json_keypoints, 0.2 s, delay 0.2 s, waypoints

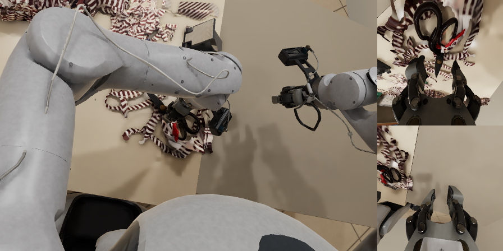R 448 -286 151, 16 9 -98, 44 -90 -1, 30. L 365 -21 62, -1 0 -100, -91 41 1, 59. Camera 105 224 861, 26 -33 -91, 15 -91 38
{"right": {"points": [428.1, -297.3, 268.9, 436.6, -263.9, 151.3, 458.6, -309.0, 150.7]}, "left": {"points": [365.4, -21.1, 182.3, 328.7, -4.9, 62.5, 400.8, -37.2, 62.1]}}

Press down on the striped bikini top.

{"right": {"points": [427.9, -297.3, 268.7, 436.3, -263.8, 151.0, 458.4, -309.1, 150.5]}, "left": {"points": [359.5, 12.4, 198.4, 322.2, 28.9, 78.7, 395.1, -3.8, 78.1]}}
